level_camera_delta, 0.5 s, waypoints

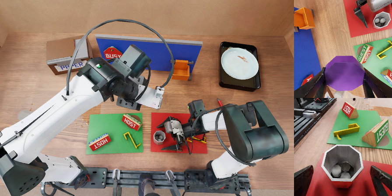R 70 767 204, -89 43 -13, -15 -1 99, 90. L -22 565 290, 27 92 28, -25 35 -90, 54. Camera 799, 1 89 45, 100 -1 0

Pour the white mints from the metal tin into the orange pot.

R498502501498501499499 L500500500500500500460
